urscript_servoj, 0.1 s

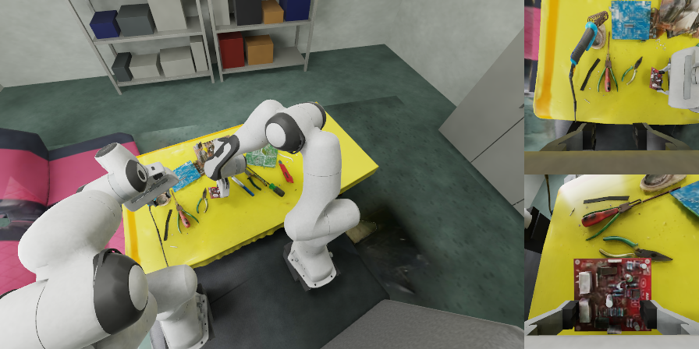R joints -9 27 35 -133 13 149 -28, 423 -16 84, -24 30 -92, 96 -5 -27, 65. L joints -5 -28 0 -155 -15 120 37, 342 215 285, -13 -21 -97, 20 -96 18, 42. Camera -220 34 1056, 54 -23 -81, -40 -92 0
servoj([-0.1622, 0.4751, 0.6149, -2.3273, 0.2276, 2.6067, -0.4890]) # right
rq_move(43) # right
servoj([-0.0858, -0.4817, 0.0005, -2.7000, -0.2581, 2.0885, 0.6490]) # left
rq_move(117) # left

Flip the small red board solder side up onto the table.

servoj([-0.3608, 0.4987, 0.7736, -2.3206, 0.4223, 2.4415, -0.6916]) # right
rq_move(78) # right
servoj([-0.1385, -0.2684, 0.0032, -2.5764, -0.4329, 2.0617, 0.5851]) # left
rq_move(118) # left
